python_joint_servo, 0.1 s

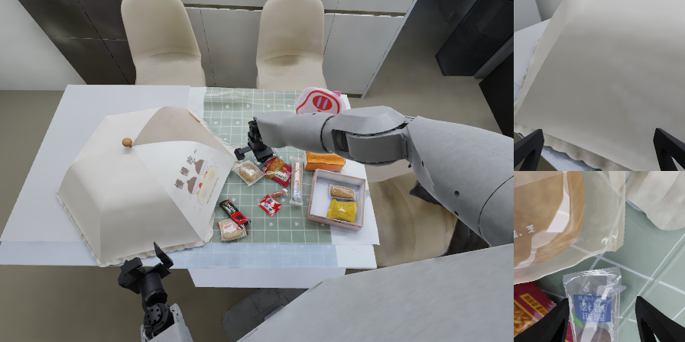R joints -47 -24 87 36 -1 -17 47, 613 -264 24, 0 0 -100, 99 -11 0, 53. L joints -27 5 1 -97 6 0 -1, 449 260 170, 94 2 -34, 2 -100 0, 89. Torso joints -42. Base. Head -32 64. Camera 181 20 964, 37 -23 -90, -53 -85 0
right.servo_j([-0.820, -0.423, 1.521, 0.623, -0.023, -0.290, 0.826])
right.gripper.move(0.053)
left.servo_j([-0.470, 0.089, 0.011, -1.689, 0.096, 0.000, -0.023])
left.gripper.move(0.089)
torso.move(-0.042)
base.move(0.000, 0.000, 0.000)
head.move(-0.553, 1.122)

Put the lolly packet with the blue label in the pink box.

right.servo_j([-0.816, -0.404, 1.521, 0.593, -0.023, -0.275, 0.822])
right.gripper.move(0.054)
base.move(0.000, 0.000, 0.001)
head.move(-0.551, 1.123)
